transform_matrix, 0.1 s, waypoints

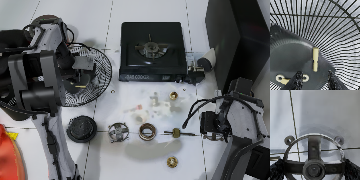R 260 -240 53, 20 1 -98, -2 -100 -1, 73. L 402 265 66, 2 -17 -99, -99 -10 0, 32. Camera -96 -17 779, 55 7 -83, 12 -99 0
right matrix: 0.979 -0.023 0.202 0.260 -0.025 -1.000 0.009 -0.240 0.201 -0.014 -0.979 0.053; gripper: 0.073
left matrix: 0.103 -0.995 0.018 0.402 -0.980 -0.104 -0.170 0.265 0.171 -0.001 -0.985 0.066; gripper: 0.032

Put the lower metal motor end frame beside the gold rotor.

right matrix: 0.968 0.005 0.251 0.259 0.005 -1.000 0.001 -0.250 0.251 0.000 -0.968 0.046; gripper: 0.031
left matrix: 0.104 -0.994 0.017 0.402 -0.980 -0.105 -0.167 0.265 0.168 0.000 -0.986 0.066
